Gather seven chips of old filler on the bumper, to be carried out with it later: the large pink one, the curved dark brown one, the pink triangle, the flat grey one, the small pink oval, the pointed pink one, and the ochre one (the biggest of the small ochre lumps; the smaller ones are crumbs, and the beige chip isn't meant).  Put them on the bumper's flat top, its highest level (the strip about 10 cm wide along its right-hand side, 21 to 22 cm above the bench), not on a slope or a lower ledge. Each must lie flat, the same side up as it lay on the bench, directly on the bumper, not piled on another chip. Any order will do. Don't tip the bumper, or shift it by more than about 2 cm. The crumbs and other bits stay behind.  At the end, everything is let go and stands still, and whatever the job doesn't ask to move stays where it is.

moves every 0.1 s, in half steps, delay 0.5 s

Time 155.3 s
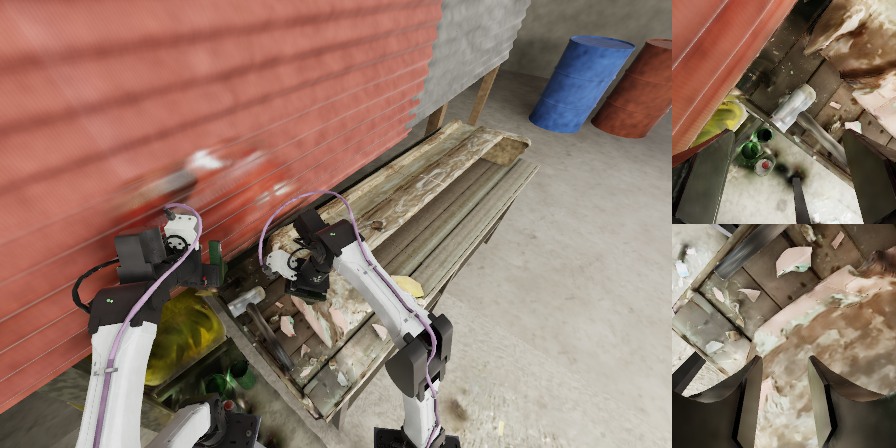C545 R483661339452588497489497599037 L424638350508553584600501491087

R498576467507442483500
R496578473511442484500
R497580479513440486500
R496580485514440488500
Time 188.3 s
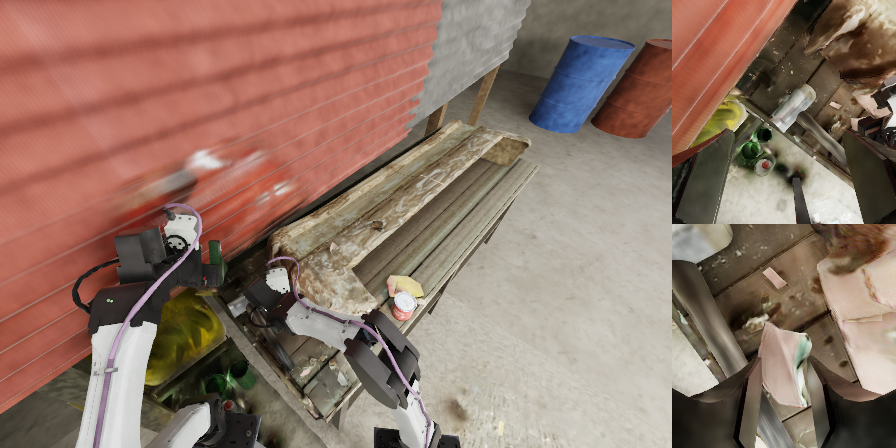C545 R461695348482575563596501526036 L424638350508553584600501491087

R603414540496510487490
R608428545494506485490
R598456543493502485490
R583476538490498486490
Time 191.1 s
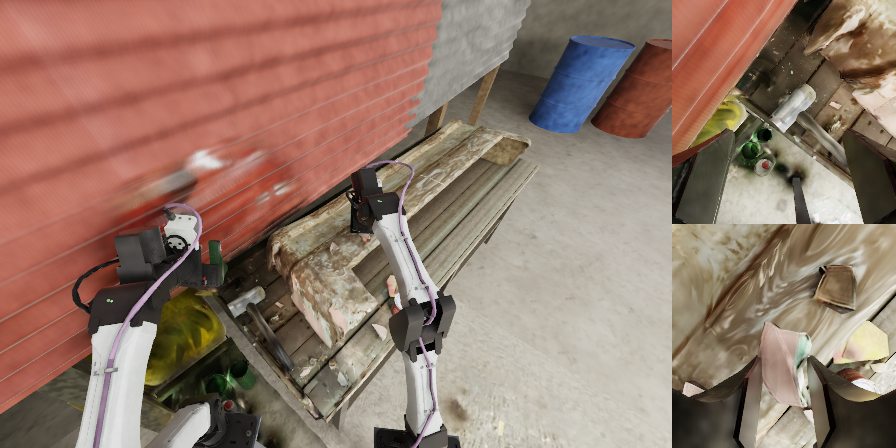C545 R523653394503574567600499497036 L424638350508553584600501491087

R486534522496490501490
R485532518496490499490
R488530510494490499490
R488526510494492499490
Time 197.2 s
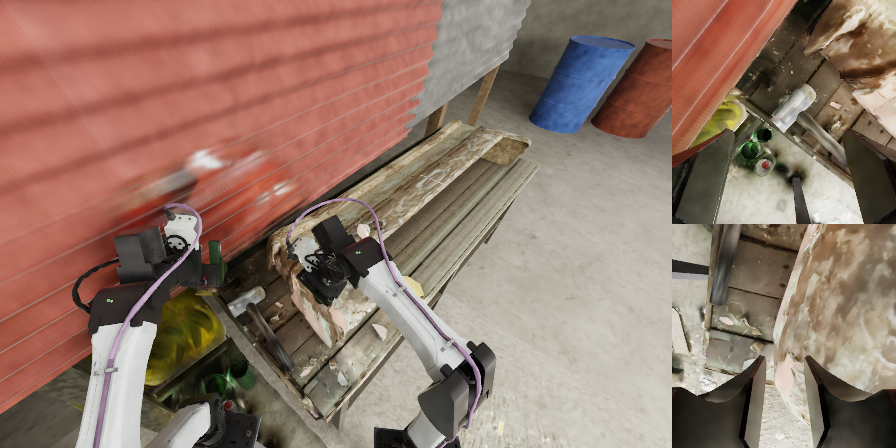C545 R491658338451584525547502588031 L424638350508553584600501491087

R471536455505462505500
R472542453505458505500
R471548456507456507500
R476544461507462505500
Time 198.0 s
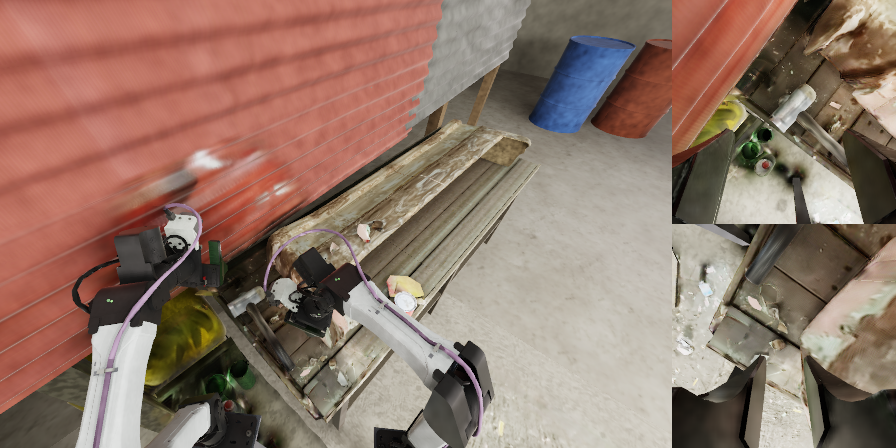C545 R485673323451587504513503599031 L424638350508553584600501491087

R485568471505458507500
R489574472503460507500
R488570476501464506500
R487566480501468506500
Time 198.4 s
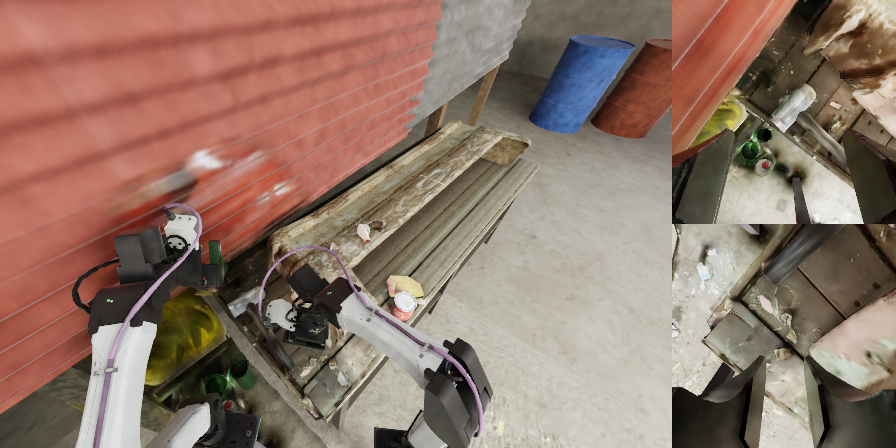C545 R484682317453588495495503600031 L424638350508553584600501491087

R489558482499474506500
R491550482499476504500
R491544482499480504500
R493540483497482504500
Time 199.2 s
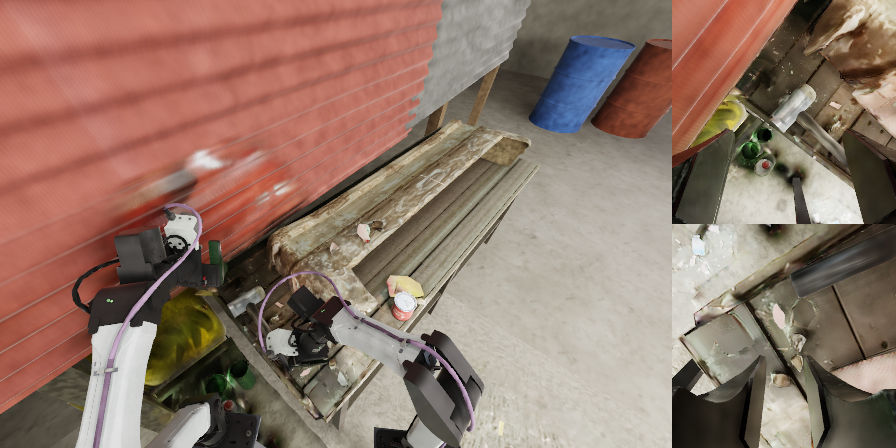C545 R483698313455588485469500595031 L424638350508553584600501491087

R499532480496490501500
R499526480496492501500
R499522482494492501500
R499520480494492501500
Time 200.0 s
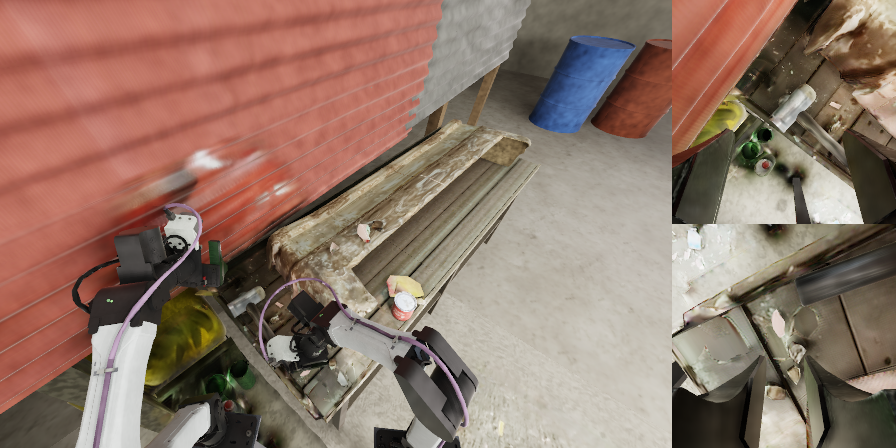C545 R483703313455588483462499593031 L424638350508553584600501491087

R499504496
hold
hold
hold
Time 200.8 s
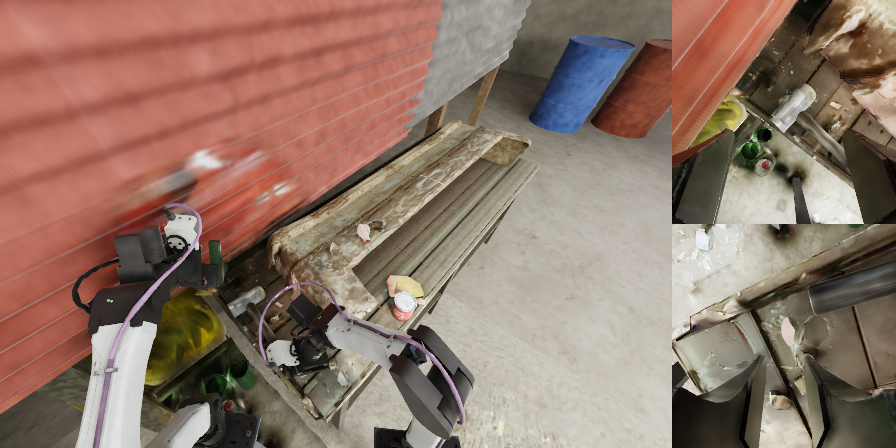C545 R482705310455587479459501591031 L424638350508553584600501491087

R482544501504502501500
R485534507506504503500
R488526510506506503500
R492518513506508503500
R494516511504508501500
R496514510502508500500
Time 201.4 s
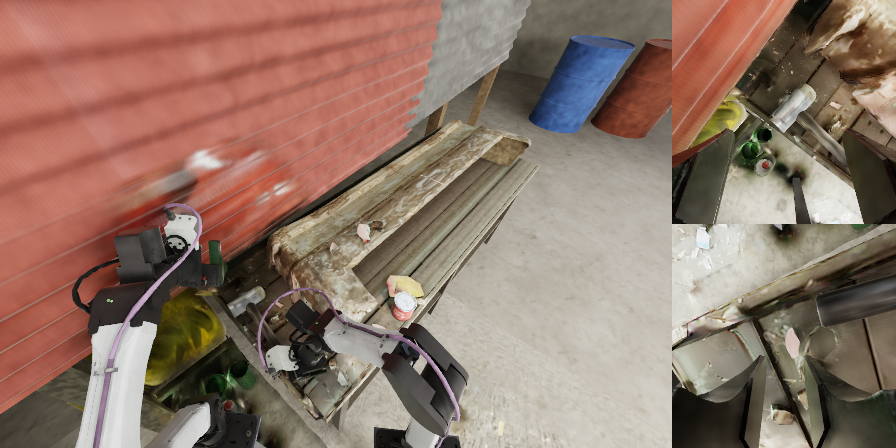C545 R481710309456587477457501590031 L424638350508553584600501491087

R499514508502508498500
R501512508502508498500
R501514506502506498500
R501514506502506498500
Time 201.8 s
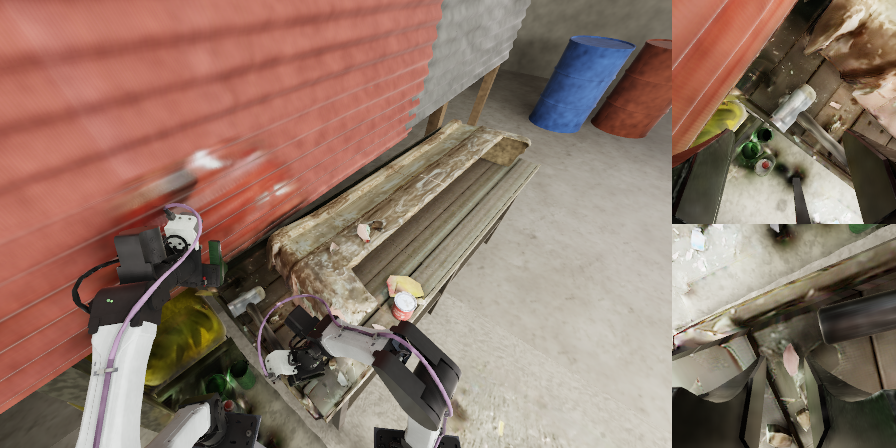C545 R480715309455586478456499590031 L424638350508553584600501491087

R503514507502506498500
R503514507502506498500
R503514507503506496500
R503514507503506496500
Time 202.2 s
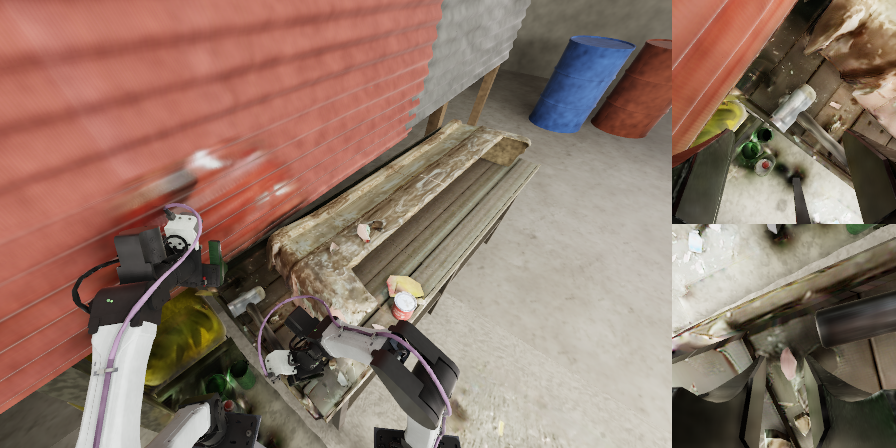C545 R479716309454586479457499590031 L424638350508553584600501491087

R503514507
R503514507503504496469
R503514507503504496469
R505514505503504496484
R508514503501504494489
R508514503501504496489
R508514503501504494489
R508502503501504496490
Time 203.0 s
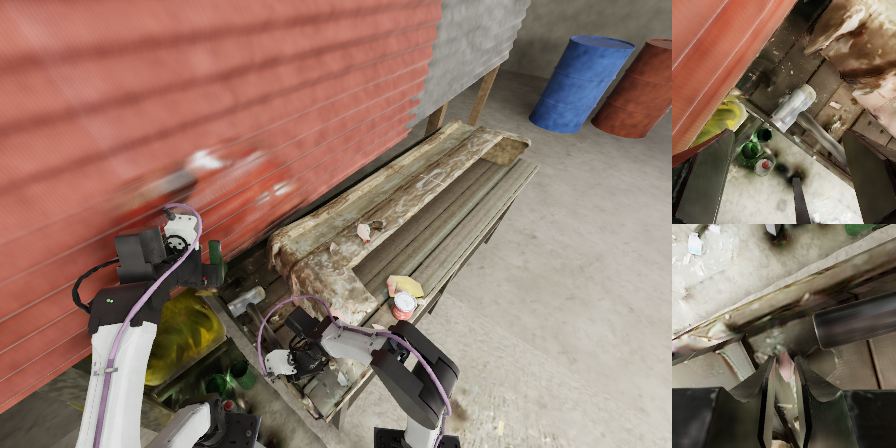C545 R479716309453586479457498590013 L424638350508553584600501491087

R508492503501504494490
R508470503501504494490
R508450503501504496490
R505450505
R503452507
R501456506
R499456508
R498456510506504501490
R496456510506504503490
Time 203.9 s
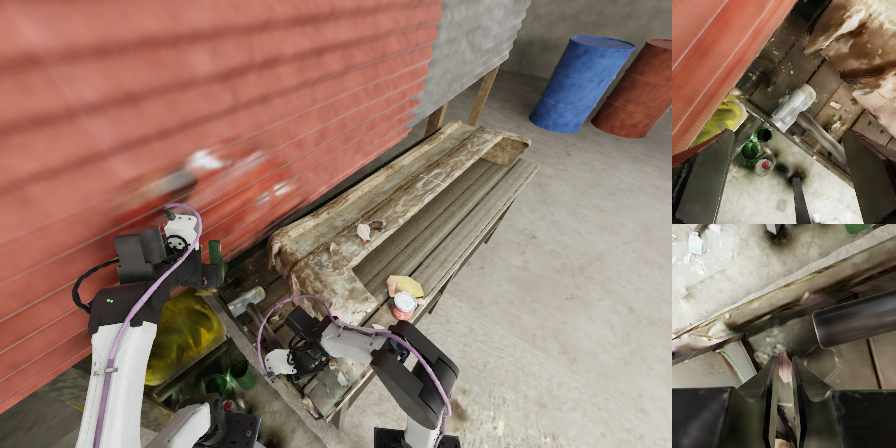C545 R479715309454586479458499591011 L424638350508553584600501491087

R497462508506502503490
R499478504
R504494499
R504504499
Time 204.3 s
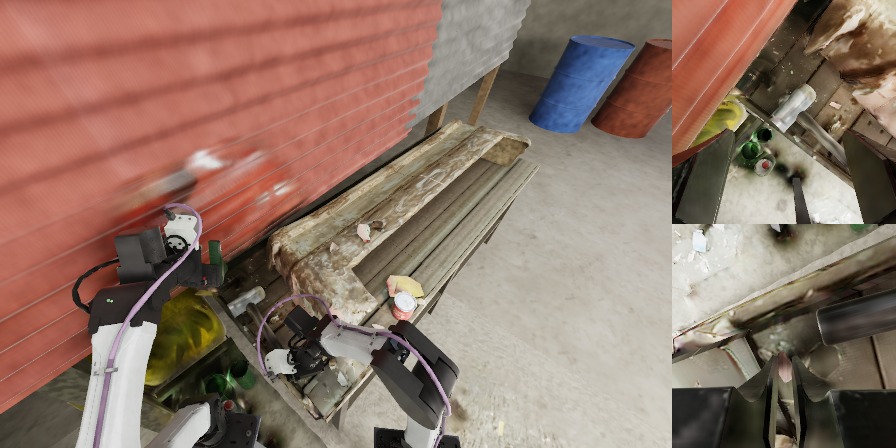C545 R480715309455587478458501591011 L424638350508553584600501491087

hold
hold
hold
hold
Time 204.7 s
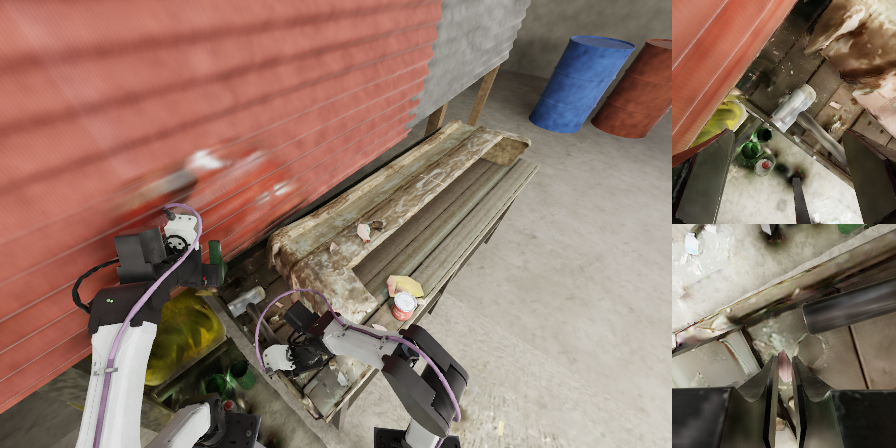C545 R479709310453586481459497591011 L424638350508553584600501491087

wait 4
R500474510500506500490
R501448520500512498490
R508410538500524498490
R519384546499532496490
R535370555497542495490
R545370556495546493490
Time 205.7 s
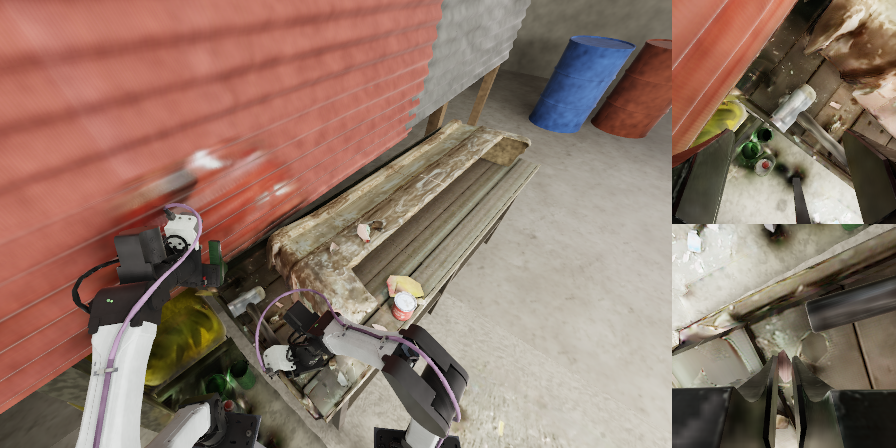C545 R480709310454587481459498591011 L424638350508553584600501491087

R553380556491550492490
R558388554490552490490
R561400557489554492490
R563414561487554492490
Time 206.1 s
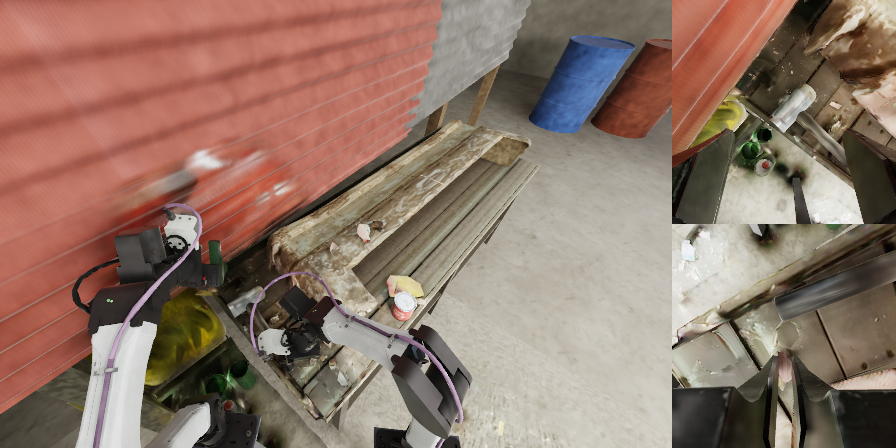C545 R477696317451586487467496594011 L424638350508553584600501491087

R564440566485556491490
R561458569483556491490
R559474569485554491490
R555480568487550494490
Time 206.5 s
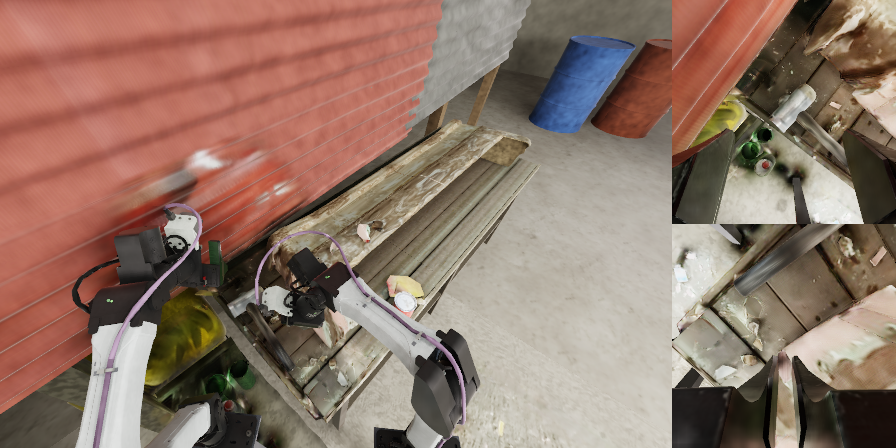C545 R481673329447585501491493599011 L424638350508553584600501491087

R544492552489540494490
R543500556489540496490
R542502564490542498490
R539506559492538499490
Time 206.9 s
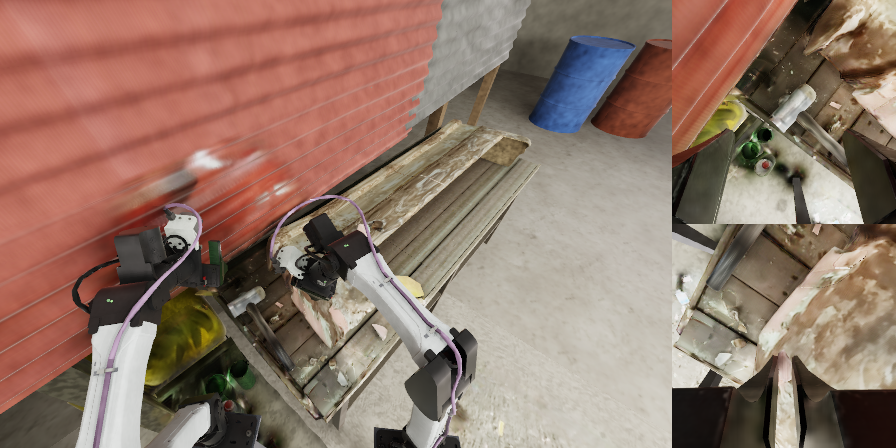C545 R488658341449585514518495598011 L424638350508553584600501491087

R539510568494540499490
R540514572494540499490
R535514569496536499490
R536522565494536497490
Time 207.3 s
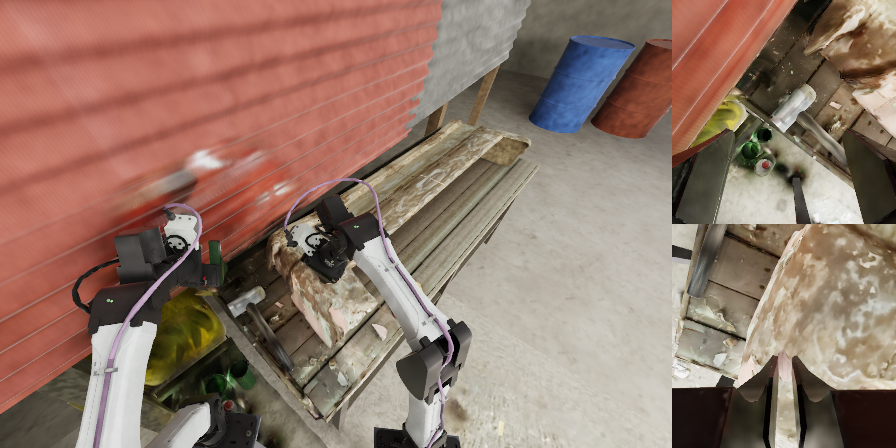C545 R494653351452585522538497592011 L424638350508553584600501491087

R531526556494532497490
R527524555496530499490
R527524545496524499490
R524526539496520497490
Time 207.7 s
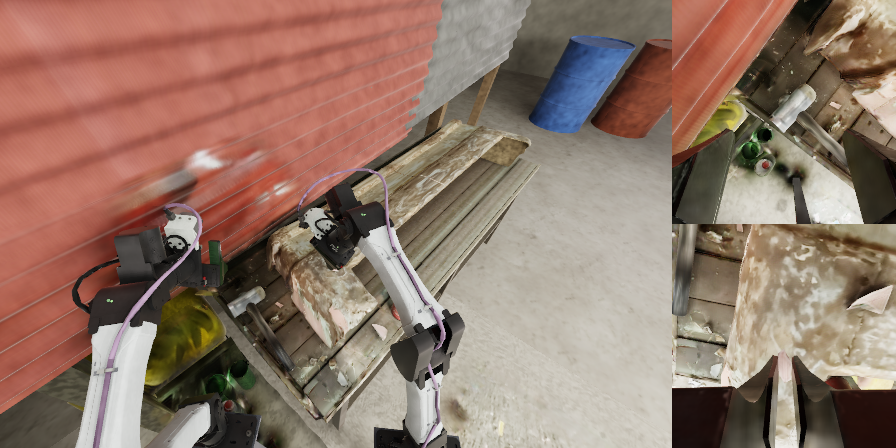C545 R498652361456584530554498584011 L424638350508553584600501491087

R518528536498516498490
R515528533498514498490
R514528535498514498490
R516530537498512498490
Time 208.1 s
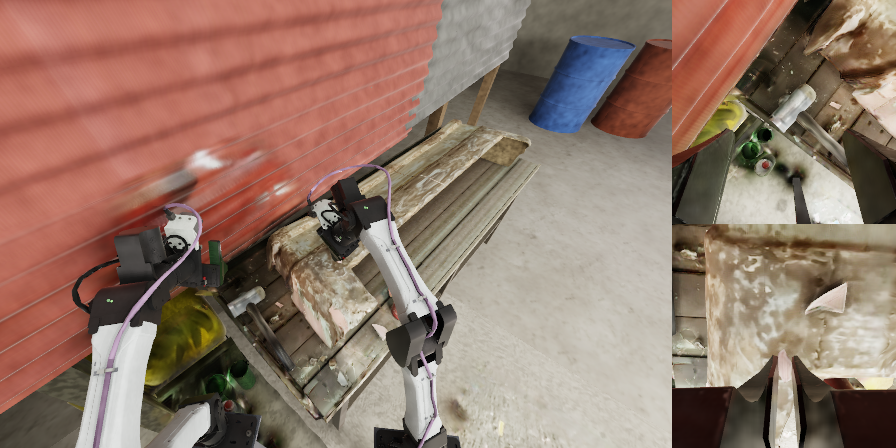C545 R501653368460585535565500576011 L424638350508553584600501491087

R512532535499510496490
R511532530499508496490
R510526526499506496490
R508520526500506498490
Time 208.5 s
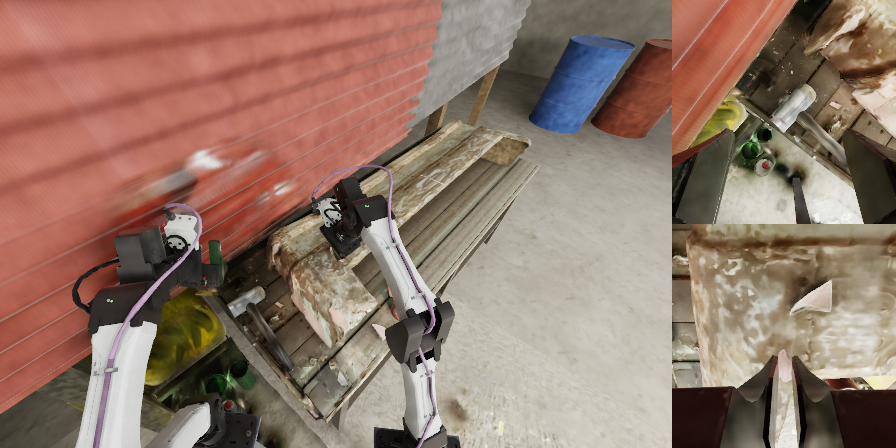C545 R503655370462585536570501572011 L424638350508553584600501491087

R508518524
R508516522
R508514522
R509514520
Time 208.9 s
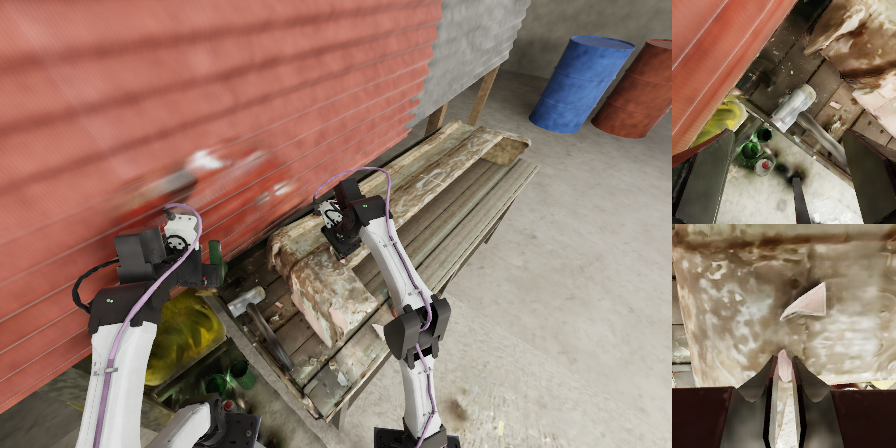C545 R504658371464587535571501570011 L424638350508553584600501491087

R509512520
R505508517
R500504512
R499502508
R497502504
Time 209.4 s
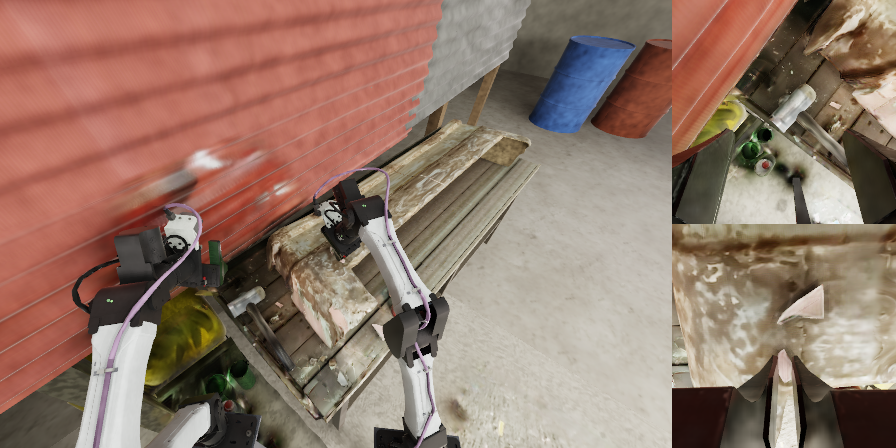C545 R504659372465587534572502569011 L424638350508553584600501491087

hold
hold
hold
hold
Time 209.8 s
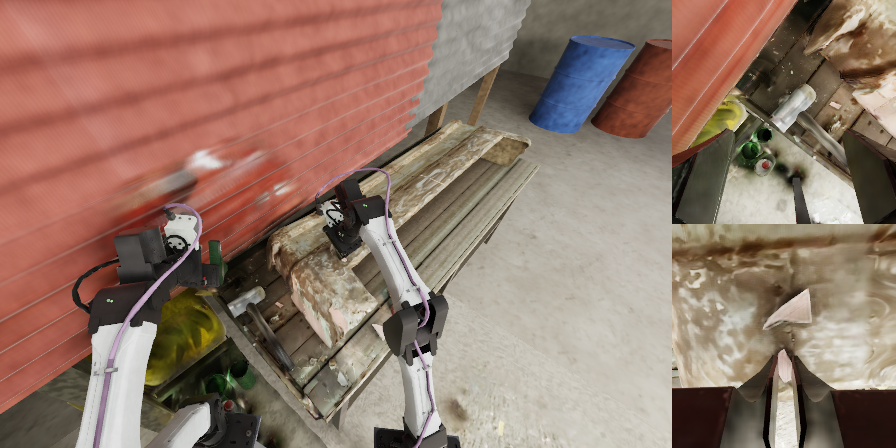C545 R505660374466587535573501568011 L424638350508553584600501491087

R500502498500500500514
R500502498498500500514
R500502498498500500512
R501502496
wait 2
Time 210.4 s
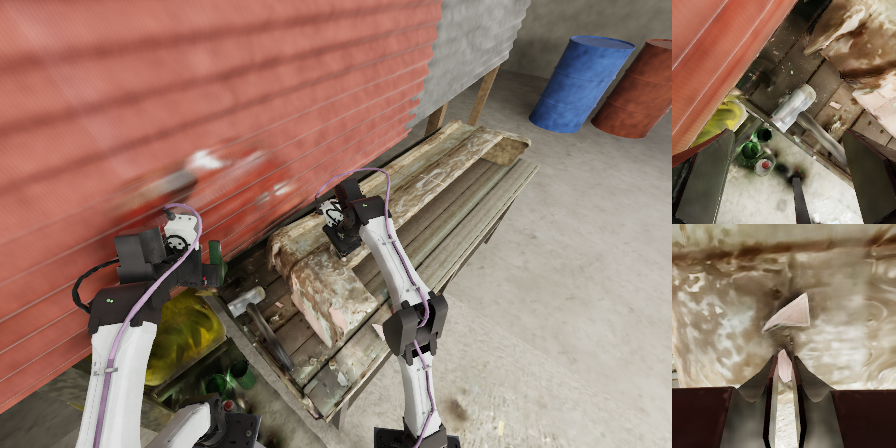C545 R505660375466587536573501568012 L424638350508553584600501491087

R501494496502500500500
R501486496504500503500
R500474498507500507500
R500460498512500510500
R502438476512500510500
R502416454512500510500
R494412426512498510516
R489420401511498508516
R485436388509498508510
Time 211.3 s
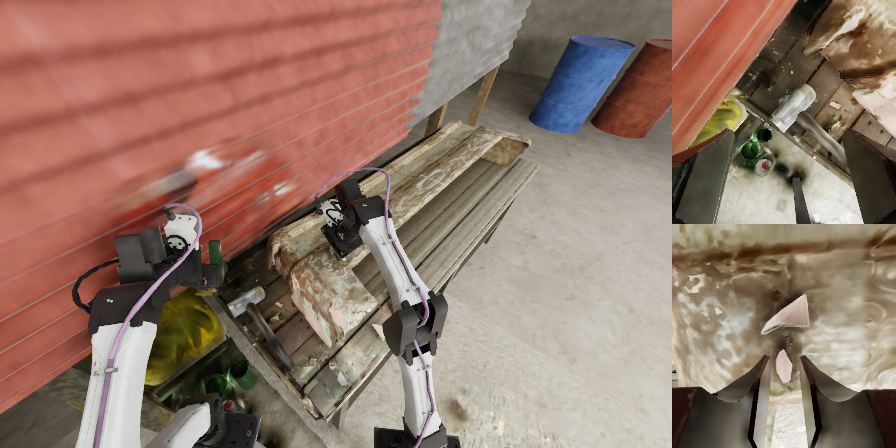C545 R505660375466587536573500568024 L424638350508553584600501491087

R474452392511498508500
R472466404513500508500
R474474412515502509500
R476480417517502509500
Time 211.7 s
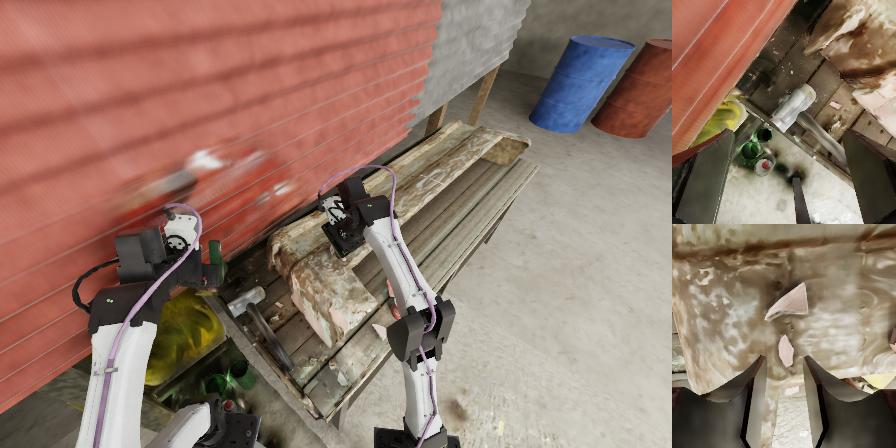C545 R506655371465585539575500567035 L424638350508553584600501491087

R477484419518504511500
R479488419518504511500
R483496424518504511500
R484504428518504511500
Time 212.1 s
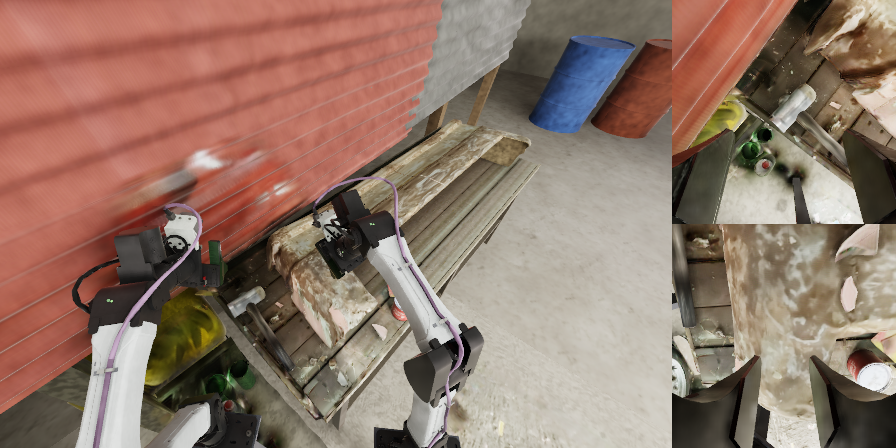C545 R503652353463585537573502568040 L424638350508553584600501491087

R487510431518506513500
R490520437518506513500
R494524442520506516500
R497528449520506516500
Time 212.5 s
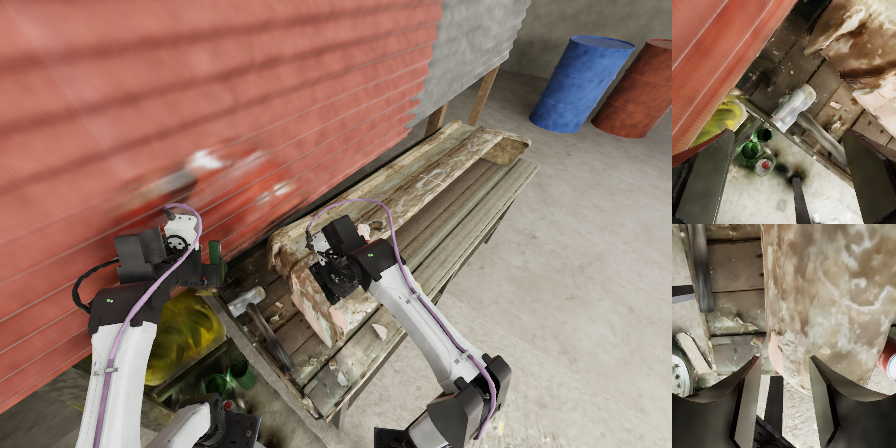C545 R500655339462584539573501568040 L424638350508553584600501491087

R500534455520506516500
R500538462520506516500
R502542466518504515500
R503544470518504515500
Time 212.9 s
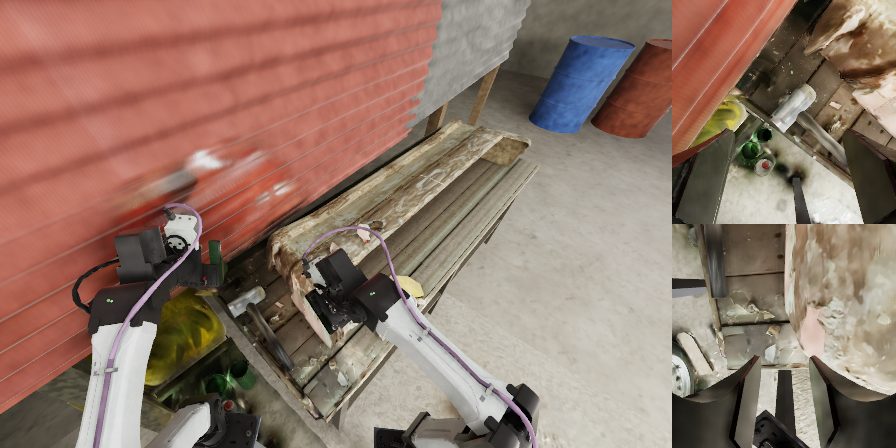C545 R499662326462583541573500568040 L424638350508553584600501491087

R506546475517504517500
R506548477517504517500
R507550483517504517500
R506550487517502517500
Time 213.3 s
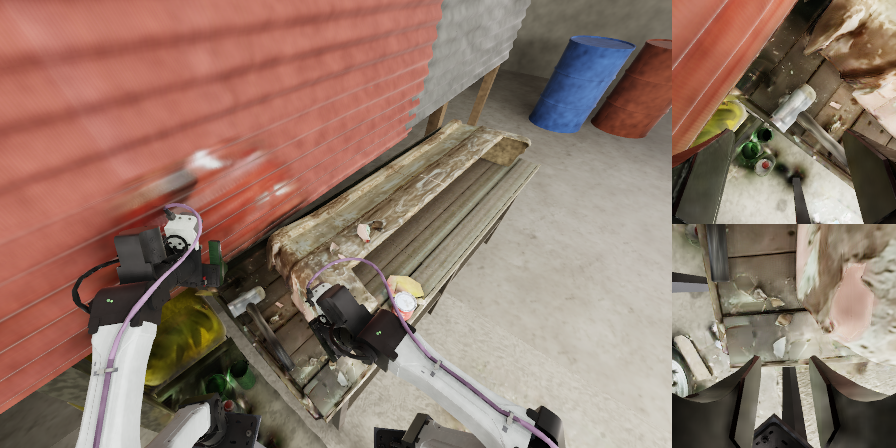C545 R501673316461581544574499567040 L424638350508553584600501491087

R506546491517502517500
R498524498515502517500
R493514503515502517500
R490512509516500515500
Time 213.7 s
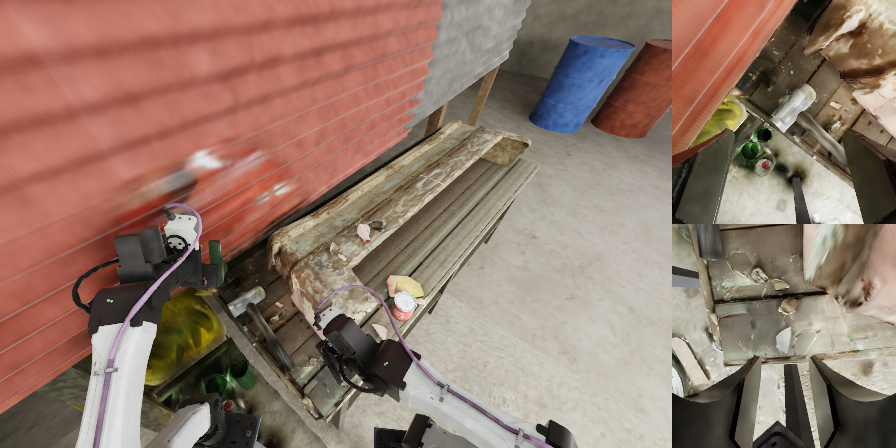C545 R504686309461580546575499566040 L424638350508553584600501491087

R495518505514500513500
R495514503512500512500
R491506505512498512500
R491500507512498512500
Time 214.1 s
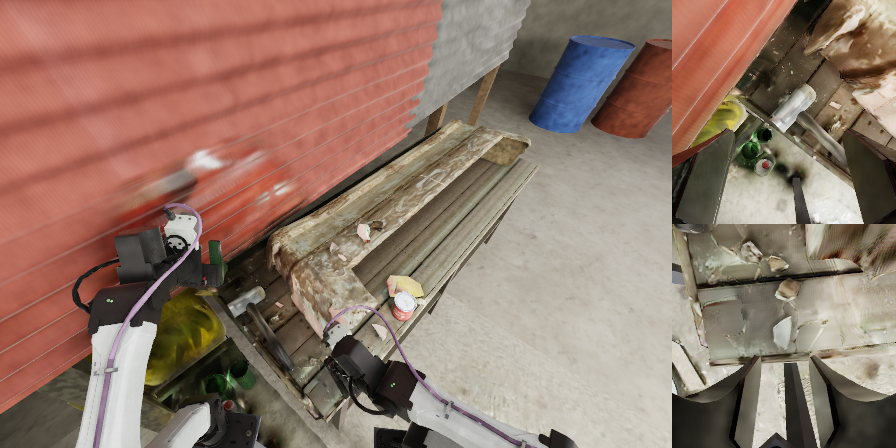C545 R508697306460578548576499565040 L424638350508553584600501491087

R491500507512498512500
R493500505510498510500
R493502505510498510500
R493500505510498510500
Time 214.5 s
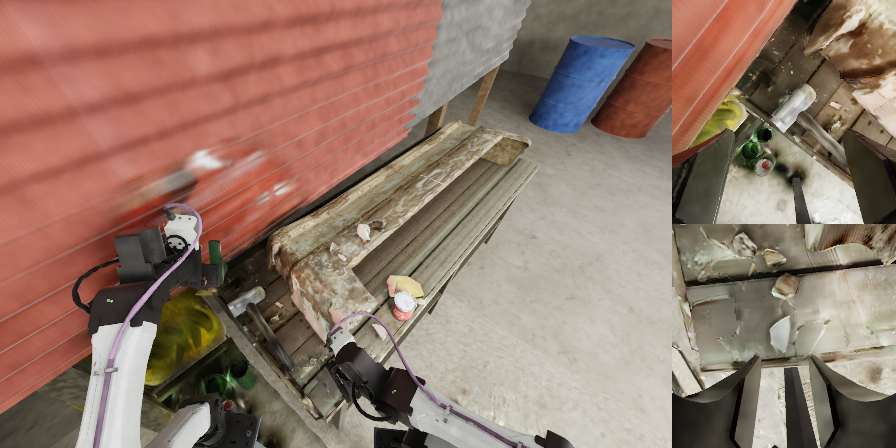C545 R509702306459577550576499565040 L424638350508553584600501491087

R493496505510498510500
R491490507510498510500
R491486507510498510500
R491486507509498508500
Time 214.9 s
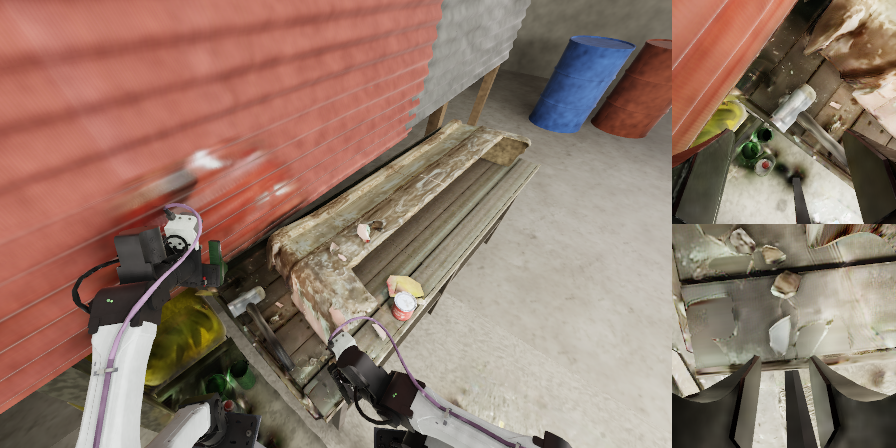C545 R509705305458576550576499565040 L424638350508553584600501491087

R493488505509498508500
R493488505509498508500
R493490505507498505500
R495494503506498503500
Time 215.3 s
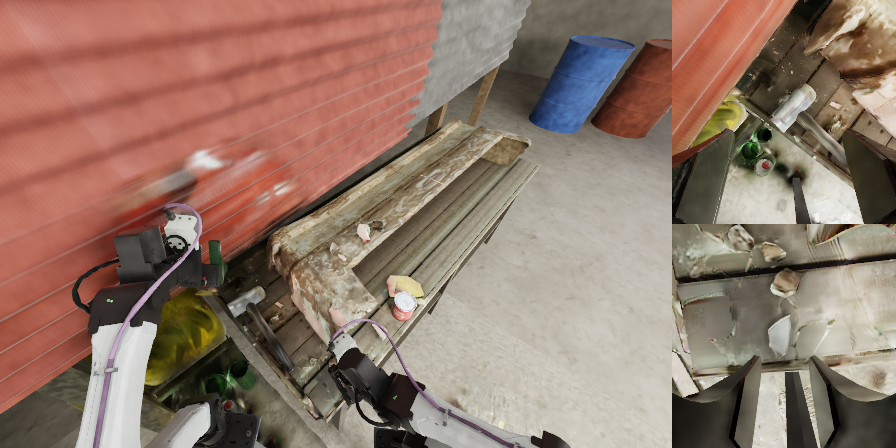C545 R510706305458575551576499565040 L424638350508553584600501491087

R498498502
hold
hold
hold
